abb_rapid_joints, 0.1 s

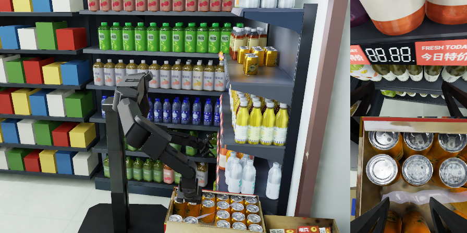R joints -78 73 114 -66 -6 57 -33, 436 -508 -503, 4 46 -88, 99 -11 -1, 60. L joints 8 -8 -2 69 -2 1 -18, 615 276 -644, 85 9 -51, 0 -98 -18, 99. Torso joints 55. Base. Camera 402 -1657 324, -3 94 -34, 100 3 0
T_ROB_R: MoveAbsJ [-78.1,72.8,114.1,-66.3,-6.4,56.8,-32.7], vmax, fine, tool0;
T_ROB_R: g_MoveTo 59.7;
T_ROB_L: MoveAbsJ [7.8,-8.2,-1.7,69.0,-1.6,1.1,-18.1], vmax, fine, tool0;
T_ROB_L: g_MoveTo 99.4;
Set_torso [55.3];
Set_base [0.0,0.0,0.0];

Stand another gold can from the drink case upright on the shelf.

T_ROB_R: MoveAbsJ [-78.2,72.0,114.0,-65.4,-6.4,57.1,-33.0], vmax, fine, tool0;
T_ROB_R: g_MoveTo 60.6;
T_ROB_L: g_MoveTo 99.2;
